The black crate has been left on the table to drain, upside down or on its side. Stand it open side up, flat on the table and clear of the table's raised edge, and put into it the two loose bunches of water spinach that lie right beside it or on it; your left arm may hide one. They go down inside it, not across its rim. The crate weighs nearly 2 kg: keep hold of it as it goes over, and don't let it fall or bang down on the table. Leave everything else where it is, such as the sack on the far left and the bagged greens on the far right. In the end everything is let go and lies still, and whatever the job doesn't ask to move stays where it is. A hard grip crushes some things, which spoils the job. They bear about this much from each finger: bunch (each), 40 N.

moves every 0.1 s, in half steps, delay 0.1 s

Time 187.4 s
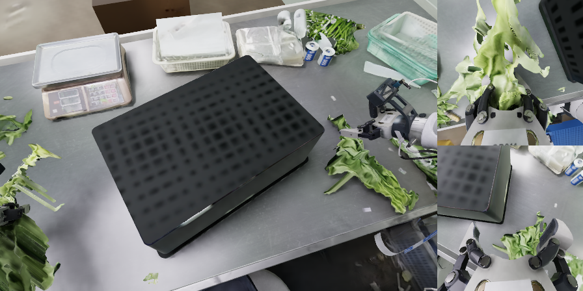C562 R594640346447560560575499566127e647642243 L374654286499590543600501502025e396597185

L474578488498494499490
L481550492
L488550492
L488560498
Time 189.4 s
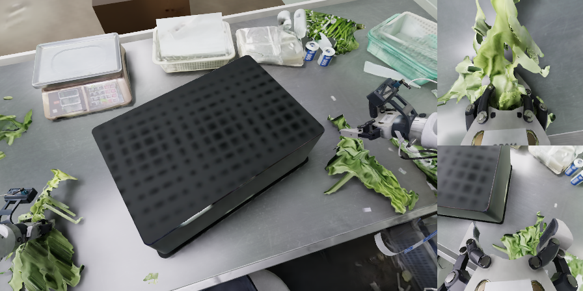C562 R594640346447560560575499566127e647642243 L367695284498591542600500505025e394605191

L498512499
L500506500
hold
hold
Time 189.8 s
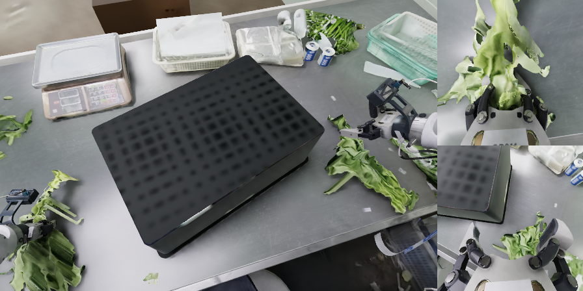C562 R594640346447560560575499566127e647642243 L367696284497591541600501505025e394606192

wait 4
L500500500500498500540
L500500500500498500540
L502500499500500500540
L502500499500500500526
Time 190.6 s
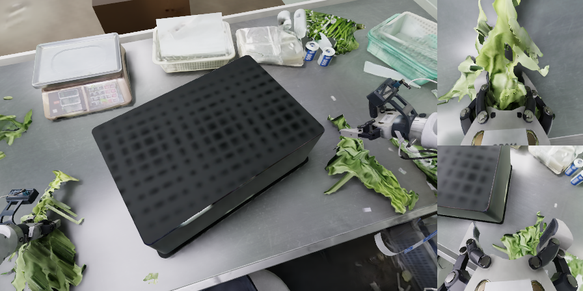C562 R594640346447560560575499566127e647642243 L366696284497591541600501506059e394606192

L501500498500500500514
L498502499500500500506
hold
hold
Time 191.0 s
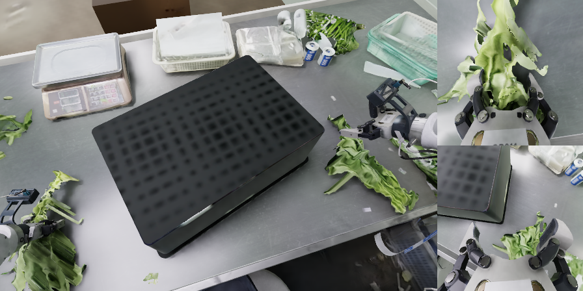C562 R594640346447560560575499566127e647642244 L367696284497591541600501506079e394605191

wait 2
R494498500497498503500 L503474497501500498507
R488498498493494504500 L507450496501500496507
R484498499491492503500 L511428499504498495516
R484498499491492503500 L515422500504498495512
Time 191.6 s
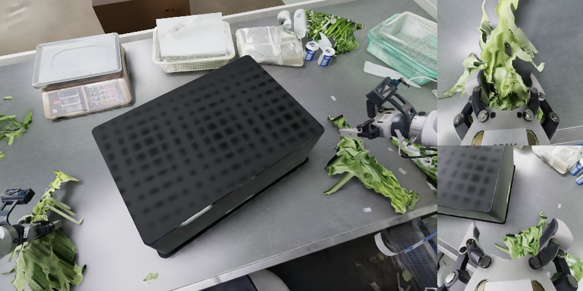C562 R591639345443560556572504569127e647639244 L367689283499591541600499506089e394605188

R485500500491492503500 L513430500505498497508
R485502500490492505500 L519432499506500495512
R485502500488492505500 L528430498504498493511
R485502500489494503500 L527432500504498493507
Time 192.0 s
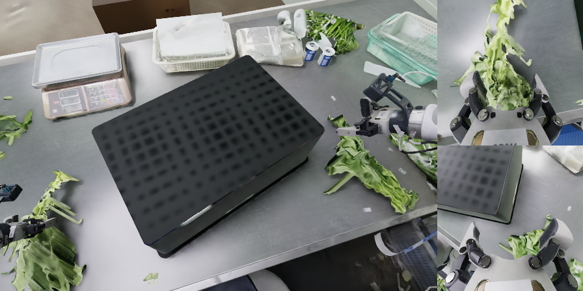C562 R588639345438561549568511572127e647633246 L370677282501591542600496508103e394604183

R487502500491494503500 L542442500505498491507
R485504500491492503500 L553448497506496487506
R487506500491494503500 L553454497506498487505
R489506501491494503500 L557460497505498489505
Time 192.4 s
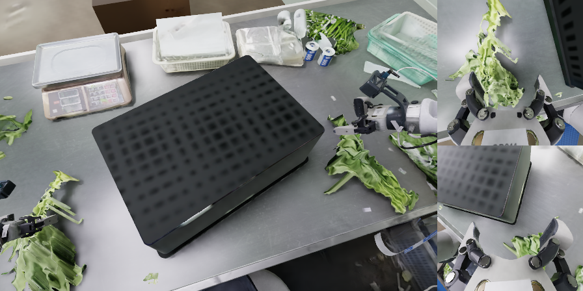C562 R585639345434562542564518575127e647626248 L378667281506589545599488510112e394605178

R490506499493494504500 L566466495504498487500
R489506501493494502500 L573466495505498485500
R487506500491494503500 L571466494507496485505
R487508500491494503500 L573466495506496487505
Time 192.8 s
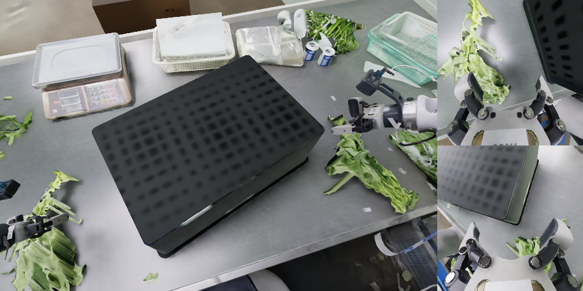C562 R582639344430562535560524577127e646621249 L391660280513587547597479513116e395607173

R490508499491494502500 L573466495504498487500
R488508498493494502500 L573466495505498485500
R487506500493494504500 L571468492507496485500
R487508500491494503500 L571470492506496487500
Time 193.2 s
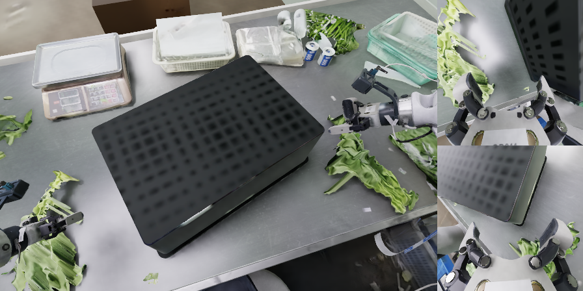C562 R579640344427562528555530578127e644616252 L405654279520584550594468515120e395610170

R489508501491496502500 L573472493506498487505
R490508499491494502500 L575476494506498487505
R490508499493494504500 L569480492505498489500
R490510499493496504500 L570484490503498490500
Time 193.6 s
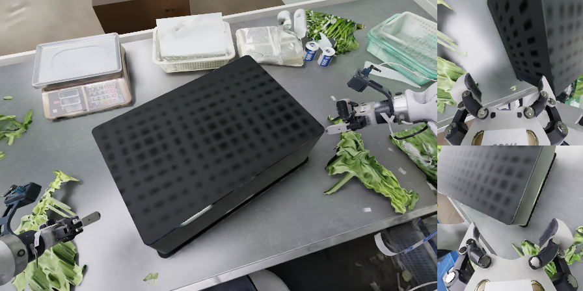C562 R577641344424561522551536578127e642612254 L419650277526580554590459517124e396612167

R488510498493494504500 L574486491503498489500
R490508499493494502500 L570490490505500491500
R489510501493496502500 L570492490505498491500
R487508500493494502500 L574492489503498489500
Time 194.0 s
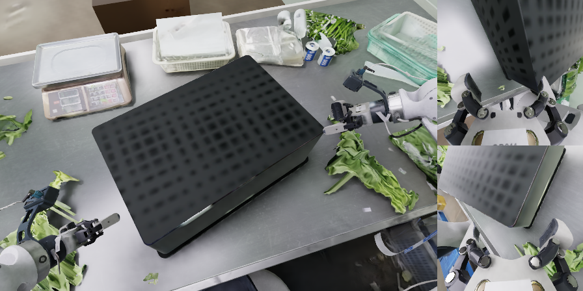C562 R574642343421560516547541578127e640610257 L433648276531577556586452518124e396614166

R490508499493494502500 L570494490503500490500
R492506500495496503500 L562494489502498492500
R492506500495496503500 L557494490502498492500
R492506500496496501500 L550496492504500495500
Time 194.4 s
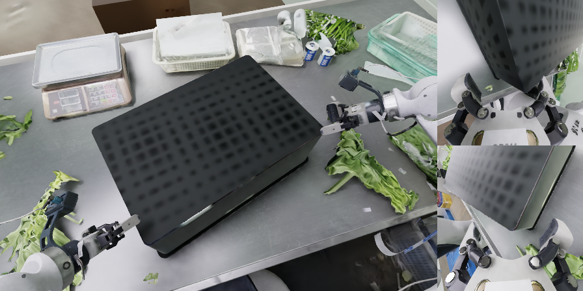C562 R572643343420558510543546578127e638609260 L445647274535573559582446519124e396614165

R494506500496496501500 L540496493503500497500
R496502501 L525498493
R498502501 L520498496501500498500
R496502499 L520498498
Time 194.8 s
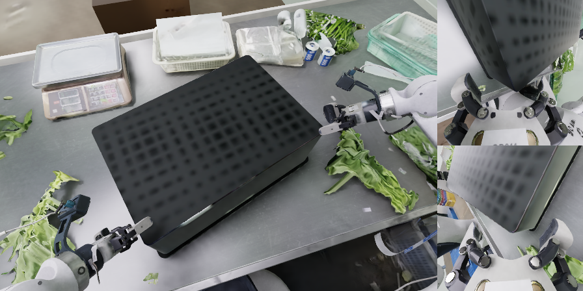C562 R571644343419558507542548577127e637608261 L452646273536571560580443519124e396614166

R496502499498498501500 L520498496501500498500
R496502499e493490504 L518498497
L516498496501500498500
R500502500 L516498496
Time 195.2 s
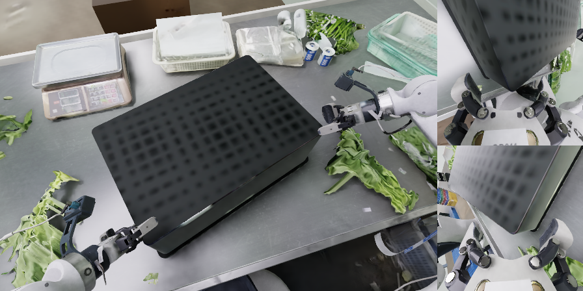C562 R570645343418558506540549577127e636607262 L455646273537570561579442519124e396613166

R498500501499498502500 L516498496501500498500
L513498498
L507500498
L504500499
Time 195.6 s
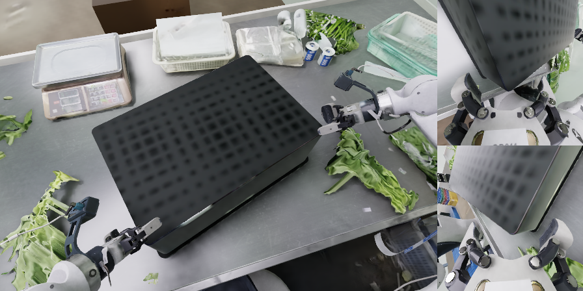C562 R570645343418557505540550577127e635607262 L458645272538570561578441519124e396612167

hold
hold
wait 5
R484512497 L509512511
R474522496 L516522522
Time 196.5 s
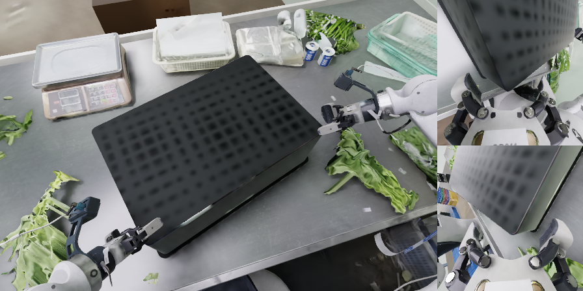C562 R569645343418557506540549577127e635607263 L459646273538569562578441519124e395611168

R475524492 L515524519
R478516491 L512516516
R480510492 L514510515
R481506492 L513510512
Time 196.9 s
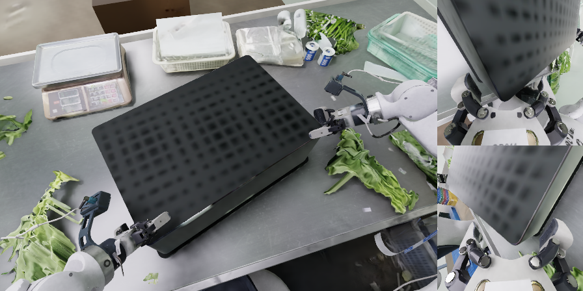C562 R564649342418557505539550577127e635607263 L462649277538570561579441519124e395606173

R485504493 L509508511
R493502496 L504504507
R493500496 L505502506
R493500496 L508500509
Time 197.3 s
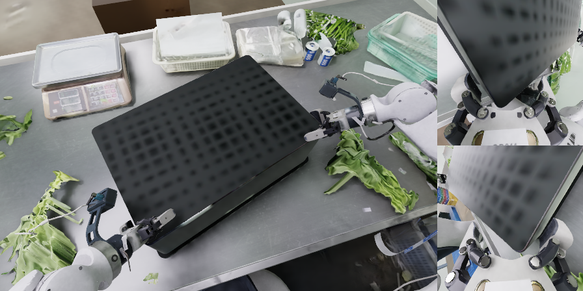C562 R562649341418557505539550577127e635607263 L464650278538570561579441519124e395603176

R490500493 L510500509
R490500493 L508500509
R492500493 L506500506
R494498494 L505498504
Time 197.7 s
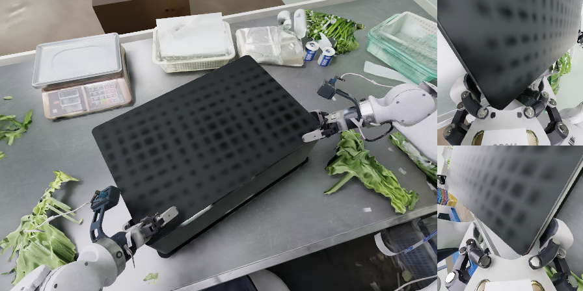C562 R561649340418558506540549577127e636607262 L465650279537570561579442520127e395601178

R494498494 L506498502
R494498494 L504498501
R494498492 L504498501
R494498492 L504498501
R494498494 L504498501
R494498494 L504498501
R494498494 L504498501
R494498494 L504498501
R494498494 L504498501
R494498494 L504496501
R494498494 L504498501
R494498494 L504498501
R492494491498498499495 L506492502503502497495
R491488489498498499495 L506486502502502499495
R492484477499502502495 L502482499504506499495
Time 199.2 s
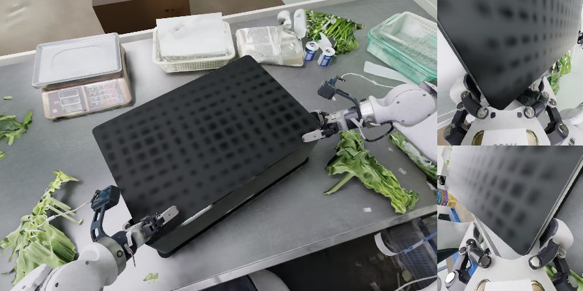C562 R561649340419559506542550576126e637608261 L465650280537571561579442520126e395602178

R491478466499504502506 L501476498506508500506
R493476454499506504500 L495474496510510501500
R493474448499506504500 L493474496511514503500
R492474443501506504500 L494474494512514502500
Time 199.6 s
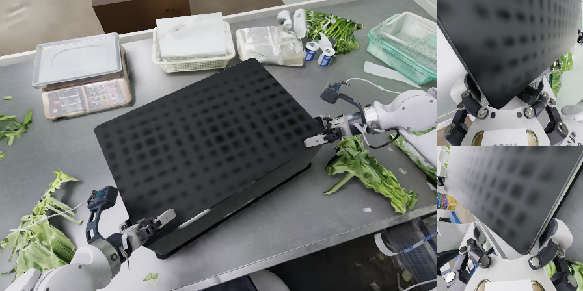C562 R563648333421560510547551572126e642613255 L463648278539570560581443513125e395604175

R492472443501508502500 L492476493514514502500
R490468443501508504500 L492474491514512502500
R490466443503506505500 L495474490512512502500
R492464445503506505500 L498472491511514503500
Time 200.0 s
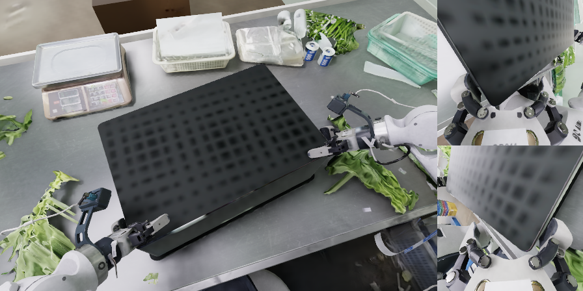C562 R564646324423561516554551567125e647627248 L460645276542567561583444503125e395609170

R490462445503506505500 L498470491511514503500
R489460447503506505500 L498468493514514502500
R490464451503506505500 L498470491512512502500
R491472462503502505500 L502476492508510500500
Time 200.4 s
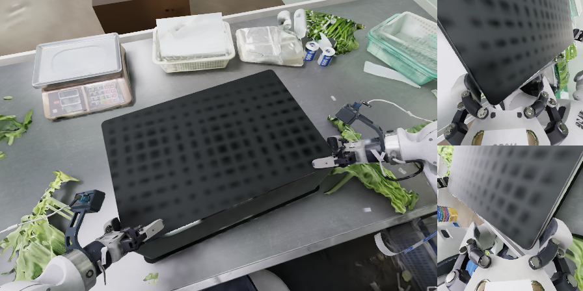C562 R564642316424562520558551563126e647640245 L458642275544565562585447495125e396612167

R492470464503502505500 L504472493508510500500
R493468462503504503500 L504466493510512501500
R492466464e503502489 L506464494510510501500
R490470470503500503500e505490489 L508468494508508500500
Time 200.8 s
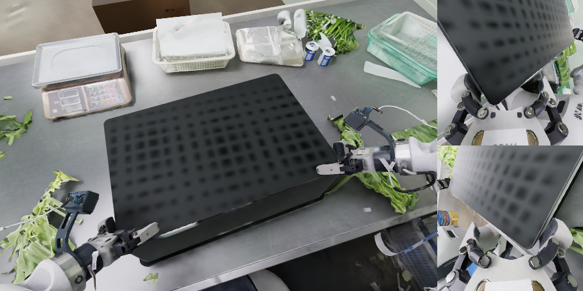C562 R565637310424561524560551561126e646645243 L457638274546563562585448489126e396614165

R491482481 L510478495506506500500
R490490486 L509486497504504499500
R491494489 L511490497504504499500
R491494489 L511490497504506499500
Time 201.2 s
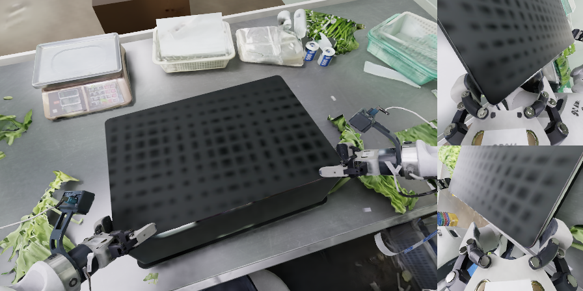C562 R565635309424560526561551561126e646645242 L456636274547562563585449488126e396615165

R491494489 L511490497504506499500
R491494489 L512492495
R491494489 L512492495
R490494491 L512492495
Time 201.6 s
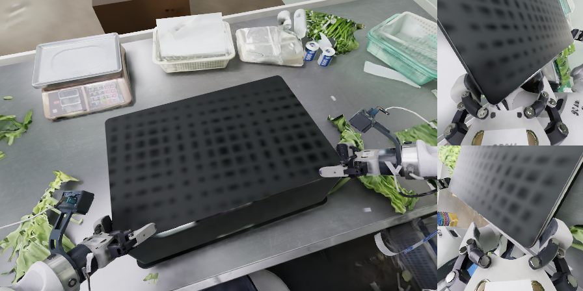C562 R565635309424560526561551561126e646645242 L456635274547561563585449487126e396615164

R490494491 L512494495
R490494491 L512494495
R490494491 L512494495
R490494491 L512494495
R490494491 L512494495
R491504487 L514502494
R493512483 L516510490500504500500
R495520482 L517520486
R496522480498496501500 L517522484499504498500
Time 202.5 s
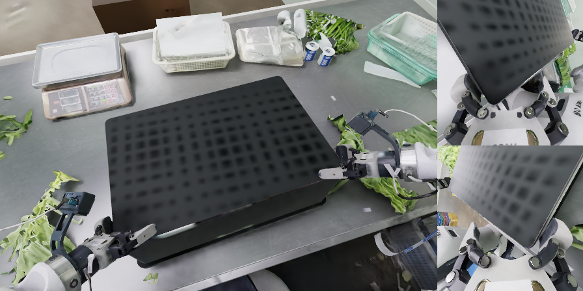C562 R565638307424560526561551561126e646647241 L456638273546562563585449487126e396616164

R496522480e503510478 L517522484499504498500
R495522482e506506475 L517522486499504498500
R494518484 L516520488499504498500
R494514486 L514518488499506498500
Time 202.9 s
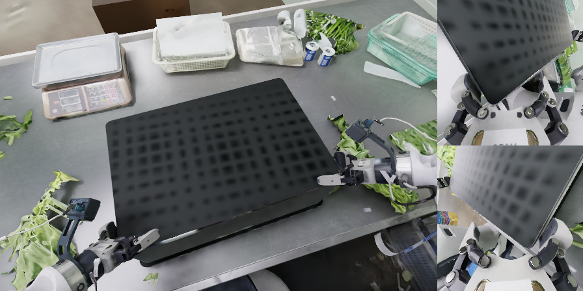C562 R566643305425561525561551560126e646650237 L457643271547563562585448489126e397618162

R491510487 L514514490499506498500
R491508487 L514512490
R500516492499496502514e506496479 L505520489497504497514
R508522494e508492475 L500526487
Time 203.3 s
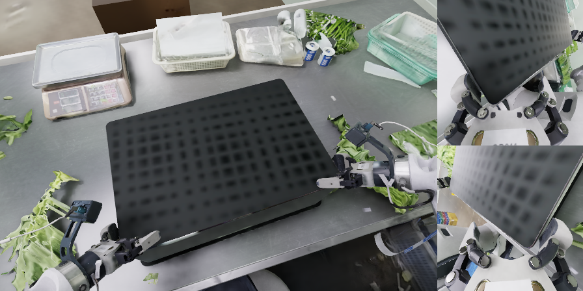C562 R566644305424560525560551561126e646651235 L457644271547562562584448487126e397619161

R507522496 L497522489
R504516501 L497518495
R501514502 L498516499
R500516500 L500518500
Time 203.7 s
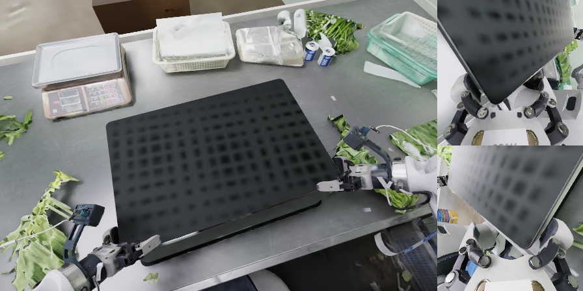C562 R566648304423560523559552562127e647650232 L457648269549563561584447487126e398621160

R498512499e507490485 L501514498
R494506498e508484488 L506508500
R493504496 L510504503
R489502495 L512504502
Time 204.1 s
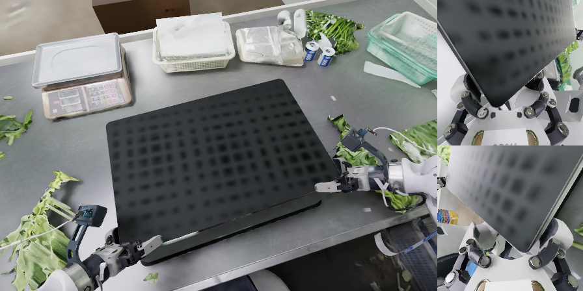C562 R566650304423560524560552561127e648649231 L457650270549563561584447488127e398621160

R489502495 L513502500
R490500493 L513502498
R490500493 L514502496
R490500493 L512502493
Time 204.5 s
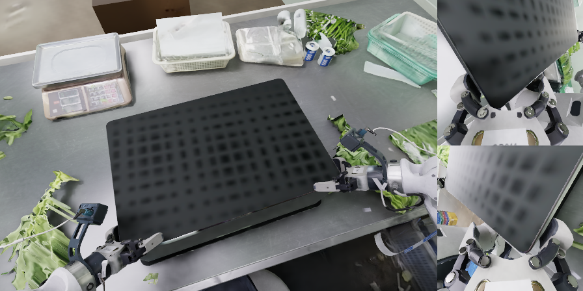C562 R566650305424560525561551561127e648649230 L457650271548563562584447489127e398620161

R490500491 L512502493
R490500491 L512502493
R490500491 L512502493
R490500491 L512502493
R490500491 L512502493
R490500491 L512502493
R490500491 L512502493
R490500491 L512502493
R490500491 L512502493
R490500491 L512502493
R490496491499498502495 L512496493501504498495
R490490491499498502495 L512492493501504498495
R490480493499498502495 L514480494501504498495
R488468492499496502506 L514470496502504499506
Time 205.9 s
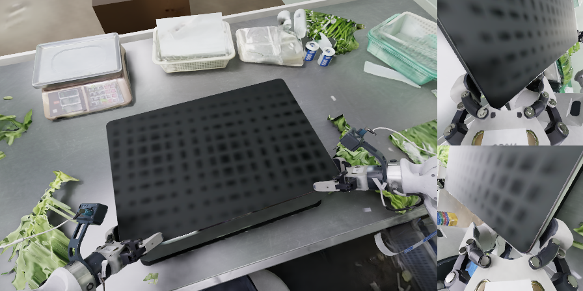C562 R566649305425561525561552560127e648648231 L457649270547563561584447489126e397620161

R487454494503496503500 L513456500504504499500
R489448495503496503500 L513448500504506499500
R489444495503496503500 L513444500506506502500
R487444494503496503500 L510444501508504502500
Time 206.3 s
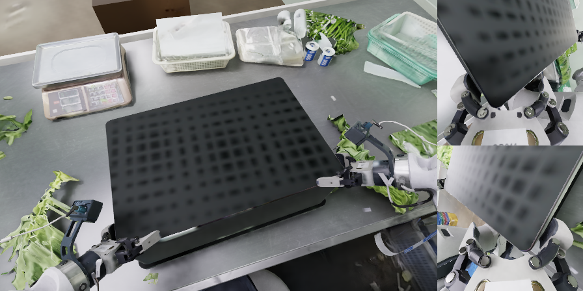C562 R566642306424560526561551560127e648646234 L457643271547563562584448489126e397618162

R487444494503496503500 L512442502508504500500
R489444495503496503500 L512442502506506500500
R489444495503496503500 L512444502506506500500
R487444494503496503500 L510444501508504500500
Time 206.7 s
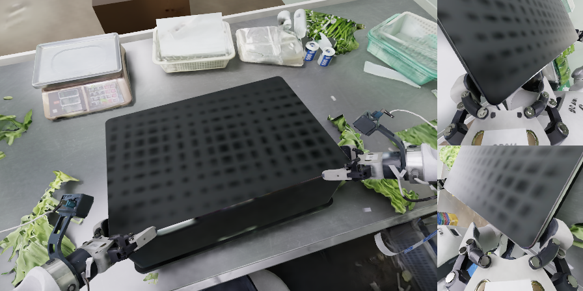C562 R565633307424559527561550561127e648641238 L457633272547562563585449487126e396616164

R488452492503496503500 L511452499506504500500
R488460490503496503500 L511458497506504502500
R489474488 L511474497504506501500
R491486489 L513484498504506499500
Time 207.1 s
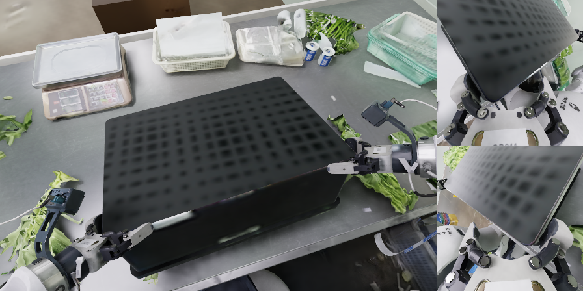C562 R565626307424558528561550562127e648637241 L457626272546561565585450486126e396614165

R491492489 L514490496
R491494489 L514492496
R489494488 L512492495
R489494488 L512492495
R491494489 L514492496
R491494489 L514492496
R489494488 L514492496
R489494488 L514492496
R491494489 L514492496
R491494489 L514494496
R489494488 L514494496
R489482488 L514480496
R489468488 L514468496
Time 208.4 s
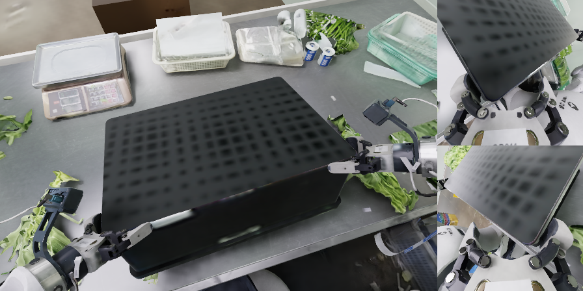C562 R565625308424558528561550562127e648636241 L457625273546560565585450486126e396613165

R489452488503494503500 L511452497506504500500
R489446488505494504500 L511444497508504500500
R489442488505496504500 L514440496508504502500
R489440488505496504500 L513440498508504502500
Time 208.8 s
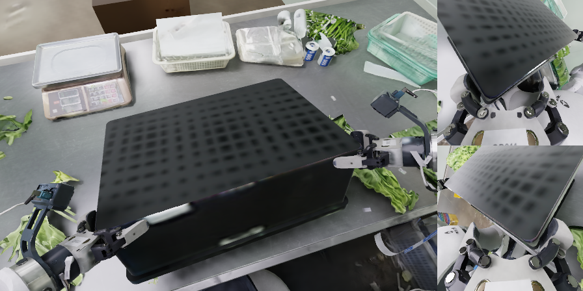C562 R565616308423557529560549563127e648632244 L457617273546559567586451485127e396610167

R489440488506496502500 L511438497508506500500
R490442486506496502500 L512440495508506500500
R490444486505494504500 L512444495508504502500
R490448486505494504500 L512446495508504502500
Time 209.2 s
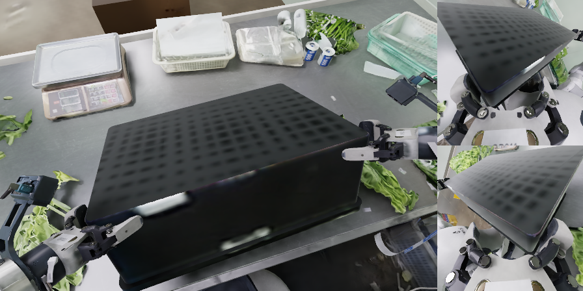C562 R565608308423556531560548564127e648627246 L457608273545557568586452483127e396607169

R489452488505496504500 L512450495506504500500
R490454486503496503500 L512452495506504500500
R490456484503496503500 L514454494506504502500
R490456484504496501500e499466496 L512454493506504502500
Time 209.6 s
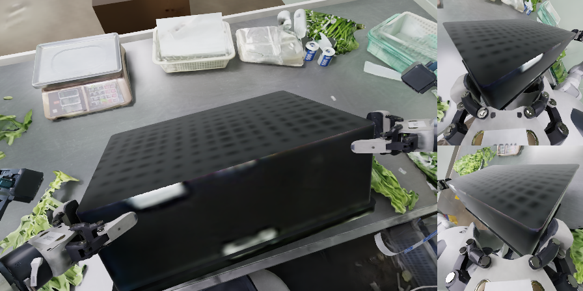C562 R565600308422554532559547565127e647622248 L457600273545556570586453482126e396604170

R490460484504496501500e500466494 L512460493506506500500
R491464487504496501500 L514464494506506500500
R491476487 L514476494504504501500
R490488486 L514486494
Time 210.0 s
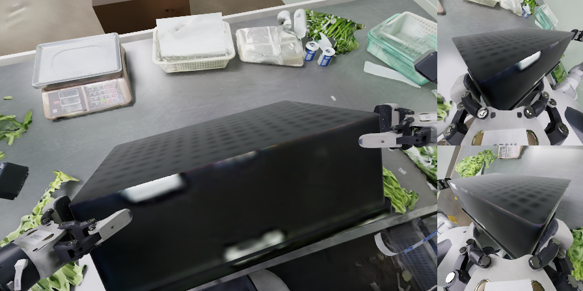C562 R565594308422554533560546566127e647618247 L457594273544555571587454481127e396601171

R490494486 L512492495
R490494486 L512492495
R490494486 L512492495
R490494486 L512492495
R490494486 L512492493
R490494486 L512492493
R490494486 L512492495
R490494486 L512492495
R490494486 L512492493
R490494486 L512492493
R490494486 L512492495
R487490496 L509490505502506499500
R483488507 L506486516504506499500
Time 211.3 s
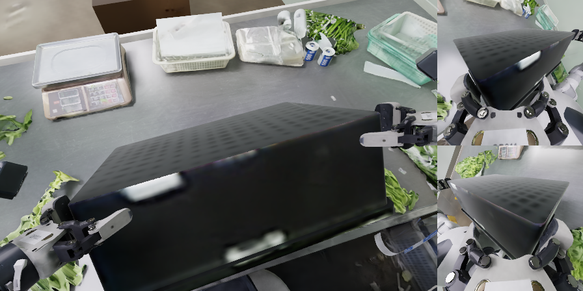C562 R565594308422554533559546566127e646617247 L457594273544555571587454481127e396600171

R479484521503496503500 L501484530
R477484528503496503500 L500484535
R474484532 L498484541504504501500
R472486536502496501500 L497484545
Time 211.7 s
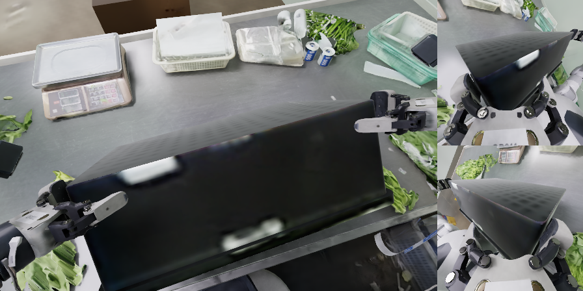C562 R563591315422552534559545567127e645612249 L455592280545554571587454480126e397597174

R472486537 L496486549504504501500
R473488540501494502500 L495488551
R473490542503494503500 L495490551504504501500
R472490544e478458512 L494490553504502501500
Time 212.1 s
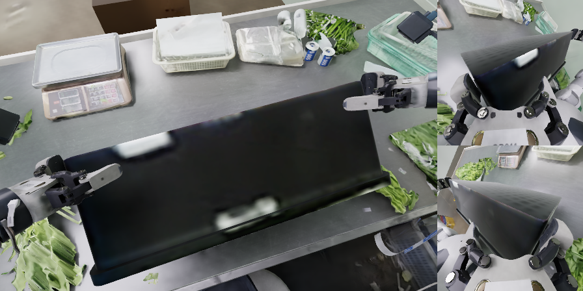C562 R559589326421551534558544569127e641604253 L451590291544553572587456479126e398591180

R472494546e475456513 L494492553504502501500e503488539
R472496546502498501500 L494494553e504492543
R472498546 L494496553504504499500
R472498546503496503500 L494498553504504499500
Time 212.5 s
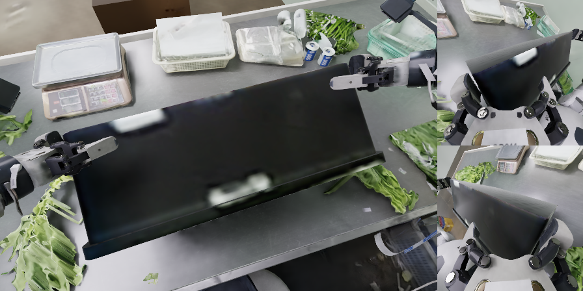C562 R556589336421550535558543569127e637598256 L448589301544552574588457478126e399588187

R472500546 L496500553504504501500
R471502548 L496502553
R471504548502498501500 L496504553504504501500
R471506548 L496506553
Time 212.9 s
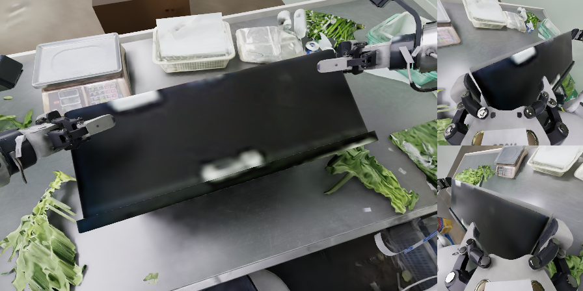C562 R553589347421549536558542570127e631594261 L445590312543550575588458477126e401586194

R472508546504496501500 L496508553
R472508546 L496508553504504501500
R472510544501498502500 L497510551e508508544
R470510543501498502500 L496512549e508510544
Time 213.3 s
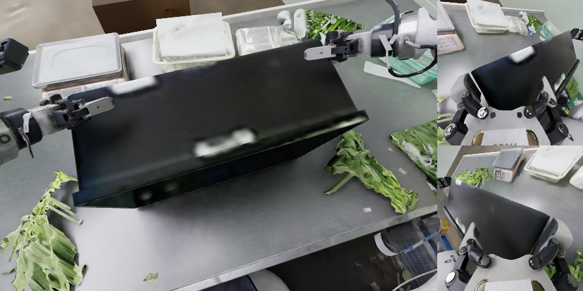C562 R549591357421548537558540571126e624592267 L441592323543549576588460476125e403585202

R471510539503496503500 L499510546502504499500
R471510539 L499512546504502499500
R472512536 L499512544504502499506
R473512534501498502500 L500514540
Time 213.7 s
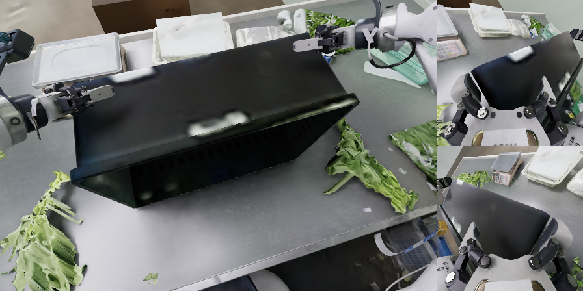C562 R546595368420547538557540572126e616592273 L438595333543547577588460476125e405586210

R474512532 L501514538
R474512532504496501500 L503514539502504501500
R475512528 L504516535
R476512524 L503516530
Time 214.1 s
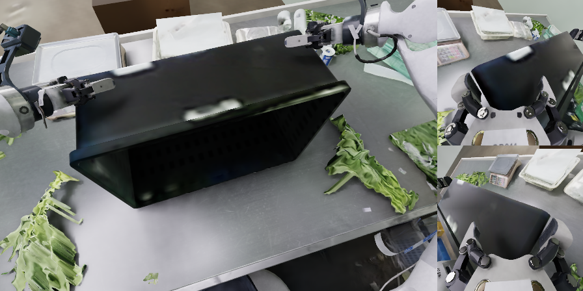C562 R544598375420546539557539572126e610593278 L436598340543547577589461475124e407587215

R478510518 L505512525
R479510514 L506514523
R480510511501496502506 L509514519502504501506e503516518
R481510509 L510514516e502516515
